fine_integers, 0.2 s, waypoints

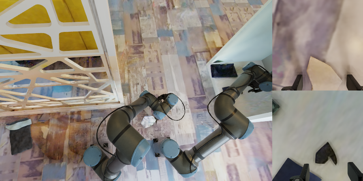R 400 -1014 119, 0 0 -100, -71 -71 0, 62. L 296 -297 7, -1 0 -100, 29 -96 0, 73. Camera 60 3 1210, 34 -7 -94, -9 -100 4
40015,-101368,11935,-29010,11985,26,6234,29642,-29653,742,-31027,-4675,88,7251

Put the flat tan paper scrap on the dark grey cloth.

40010,-101363,11915,-29014,11981,19,6191,29656,-29685,774,-31023,-4694,109,3131
